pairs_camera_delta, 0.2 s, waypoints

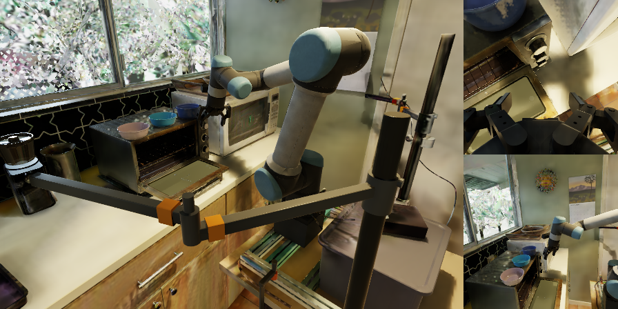R -85 -129 1213, -17 75 64, 92 -11 38, 85. Camera 642, 0 -91 -42

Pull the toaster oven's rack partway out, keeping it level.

position x=-42 y=+21 z=+3 rotation rx=+6.4 ry=-7.3 rz=+0.1
